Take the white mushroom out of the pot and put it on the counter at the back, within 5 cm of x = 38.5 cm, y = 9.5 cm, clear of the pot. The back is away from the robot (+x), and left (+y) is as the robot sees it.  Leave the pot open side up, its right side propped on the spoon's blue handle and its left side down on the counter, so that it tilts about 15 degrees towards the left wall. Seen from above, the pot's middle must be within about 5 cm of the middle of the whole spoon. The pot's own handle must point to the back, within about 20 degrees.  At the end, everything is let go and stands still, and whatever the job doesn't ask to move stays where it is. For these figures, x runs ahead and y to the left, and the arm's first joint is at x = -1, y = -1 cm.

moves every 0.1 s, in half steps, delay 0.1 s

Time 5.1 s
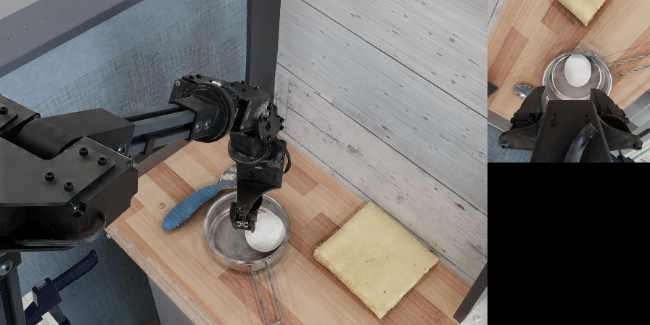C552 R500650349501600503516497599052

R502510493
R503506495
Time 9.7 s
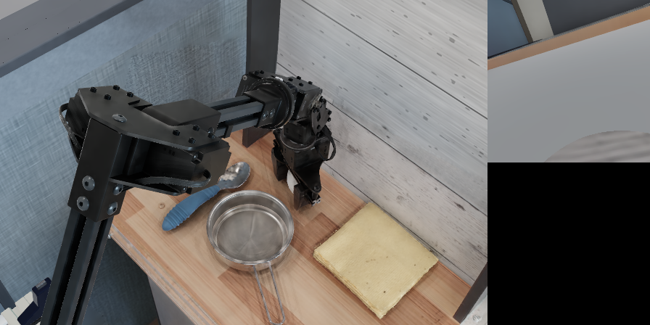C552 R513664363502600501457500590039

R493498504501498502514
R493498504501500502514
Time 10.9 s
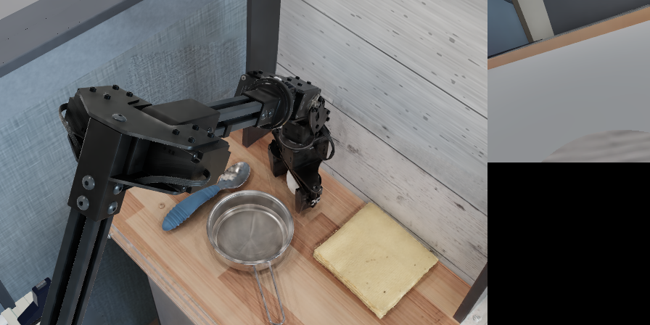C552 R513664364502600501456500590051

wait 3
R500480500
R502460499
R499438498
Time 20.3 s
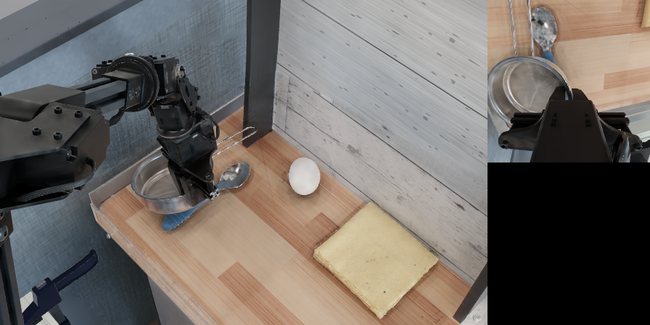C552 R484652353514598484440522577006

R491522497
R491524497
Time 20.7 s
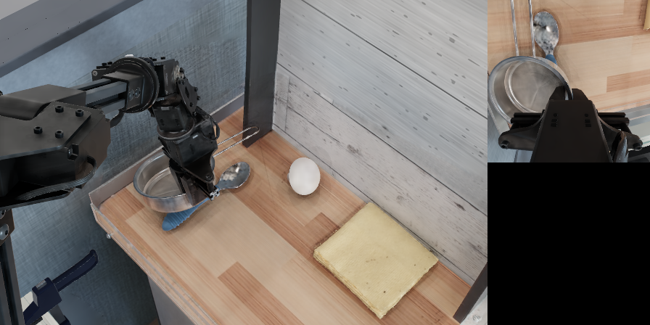C552 R484653355515598488437519575012

R492514488492502502515
R506514481492508501500
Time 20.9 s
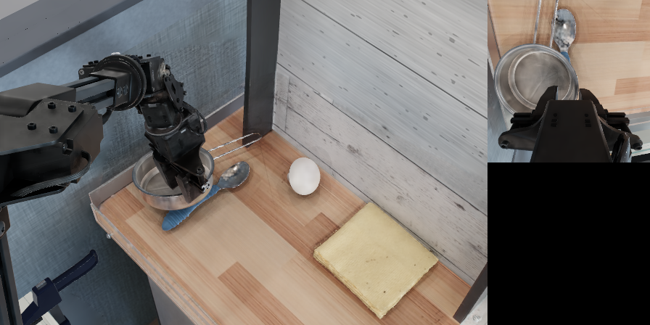C552 R481653356516598489434519573026

R508514480492510502500
R508516480492510502500
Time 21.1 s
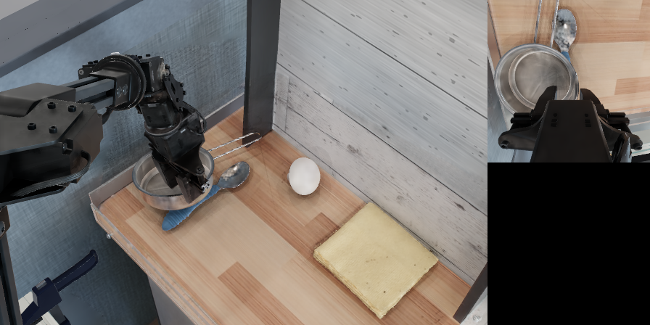C552 R481653356516598488434519573027

R505512484492508502500
R503506491494504500500
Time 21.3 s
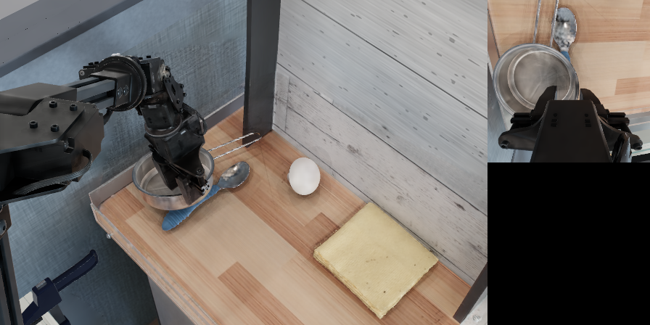C552 R481654356515598487434520573027

R504504492
R504502492
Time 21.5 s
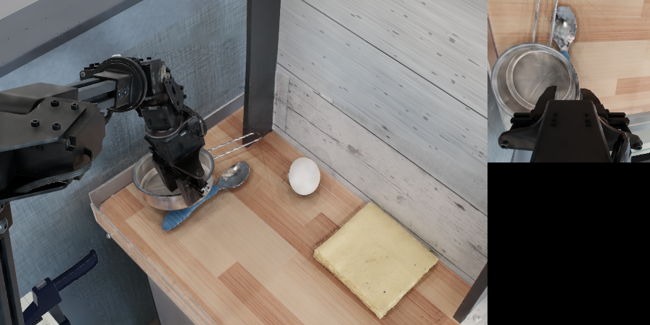C552 R481654356515598487435520573027

R503500495
hold
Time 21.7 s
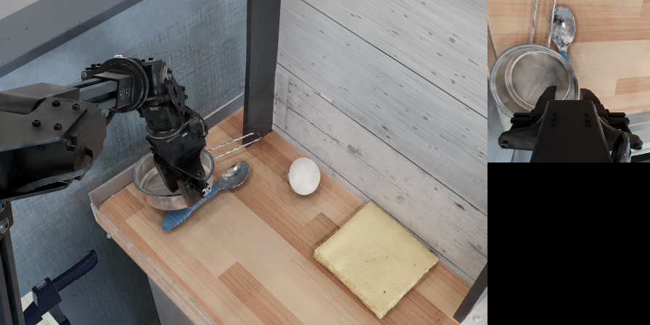C552 R482654356515598487435520573027

hold
hold
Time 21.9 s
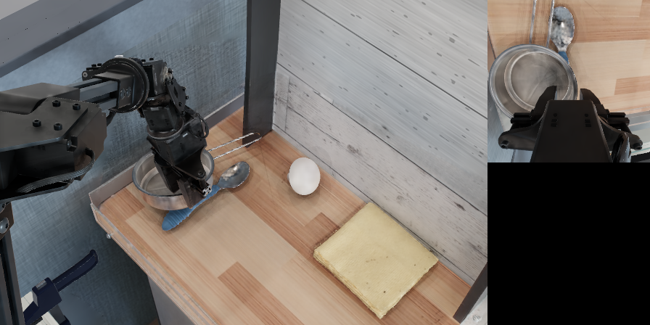C552 R482654355515598486435520573027

R496484501
R495470504
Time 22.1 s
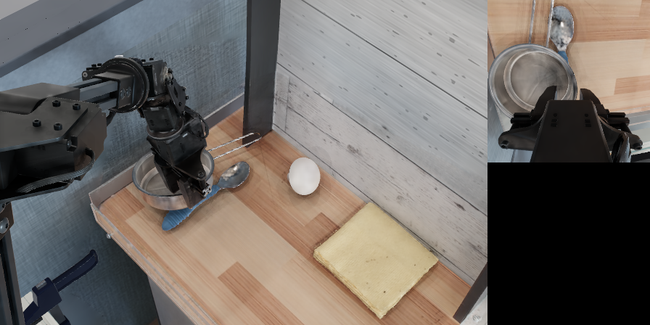C552 R482654354515598484435522573027

R494444508505500503500
R494424515509498503500
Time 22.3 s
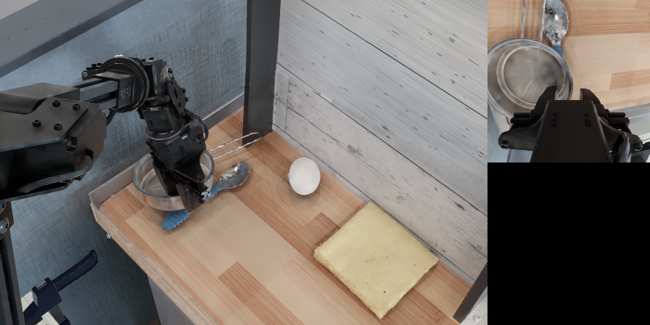C552 R481651353514597481436524573027

R499412509520498510500
R505414496526498517500
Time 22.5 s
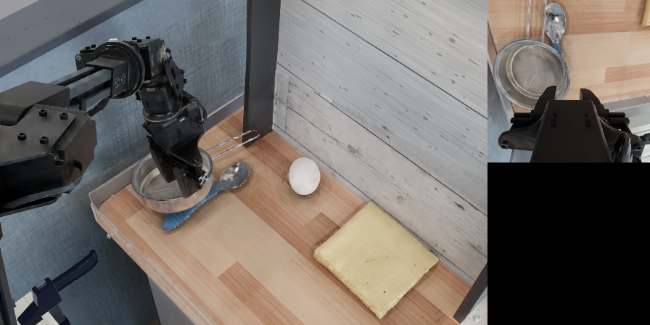C552 R480643354511598486434518573027

R511428488526502517500
R515444487523502513500
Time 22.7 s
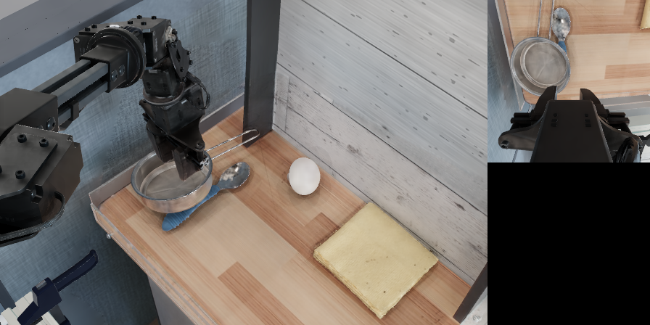C552 R482636354505600496434506575027

R507470489513500506500
R503486495
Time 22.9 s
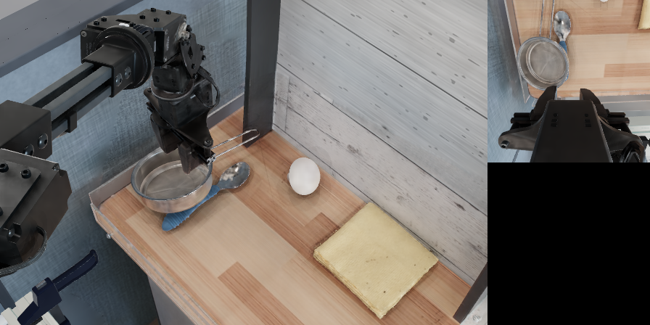C552 R483633353502600501435501576027

R497494499
R496496501
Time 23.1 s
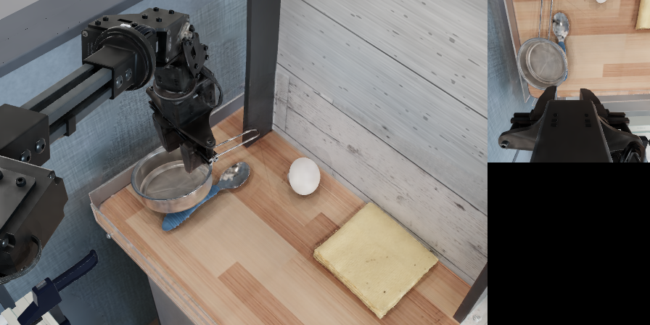C552 R483633353502600500435501576027

R498496501
R498494501
R498496501
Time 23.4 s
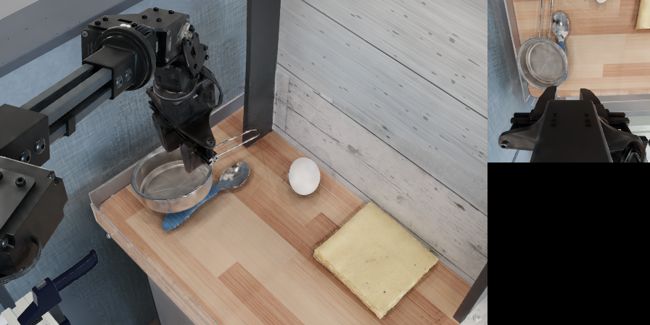C552 R483632353502600501434501575027

hold
hold
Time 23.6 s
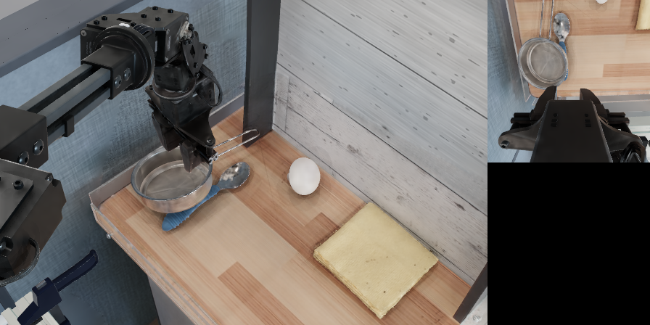C552 R483632353502600501434500575027

hold
hold
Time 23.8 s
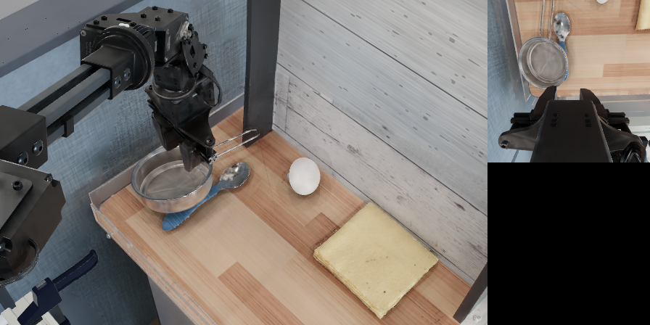C552 R483632353502600501434500575027

hold
hold
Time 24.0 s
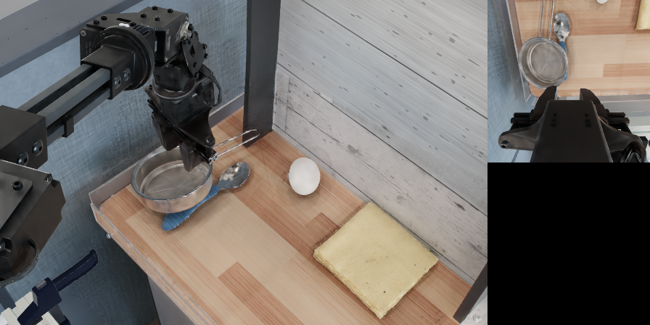C552 R483632353502600501434500575027

hold
hold
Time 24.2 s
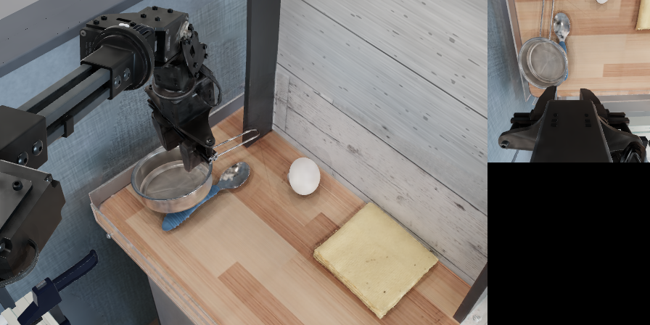C552 R483632353502600501434500575027

hold
hold
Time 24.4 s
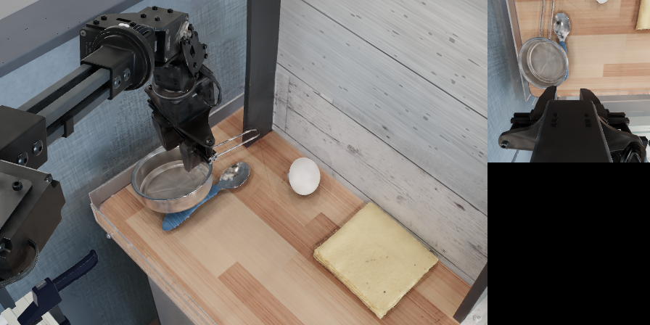C552 R483632353502600501434500575027

hold
hold
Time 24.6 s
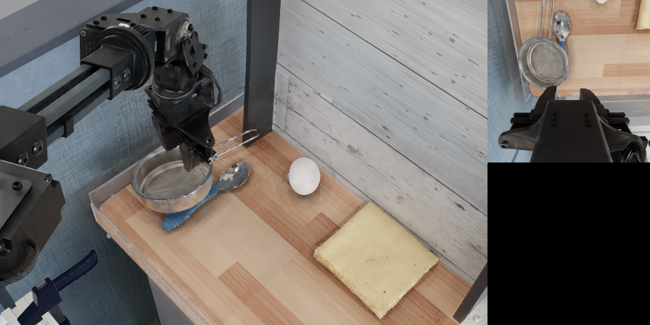C552 R483632353502600501434500575027

hold
hold
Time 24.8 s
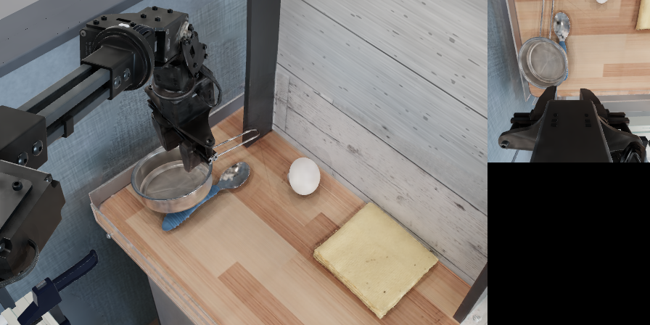C552 R483632353502600501434500575027

done
